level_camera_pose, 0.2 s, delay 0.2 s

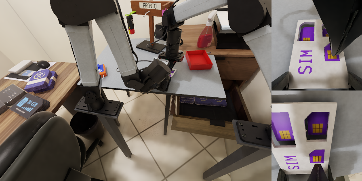R 111 407 481, -11 97 -22, 84 -3 -54, 0. L 75 428 457, 46 54 70, 84 0 -55, 67. Camera 438, -10 73 68, 99 14 0
R528602370489597478584497446000 L519607364546554570584500445067

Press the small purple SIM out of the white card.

R528601370488597478583497445000 L519607364546554570584500445026
